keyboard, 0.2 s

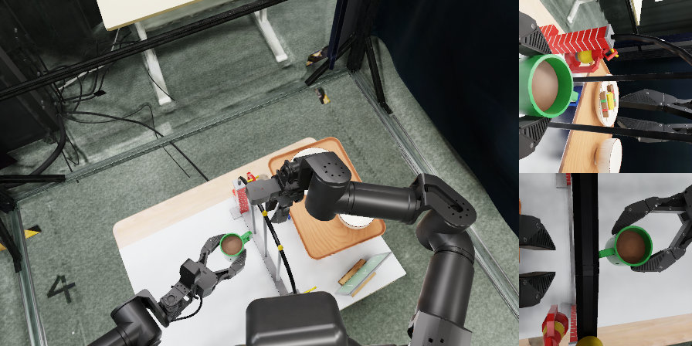R 15 1105 411, -23 97 -10, -39 0 92, 27. L -97 1176 342, 57 33 75, 79 3 -61, 68. Camera 1359, -2 90 44, 100 2 0

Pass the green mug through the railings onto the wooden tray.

R> a5 s2 q1 L> a3 r22 w8 k1 e4 x41
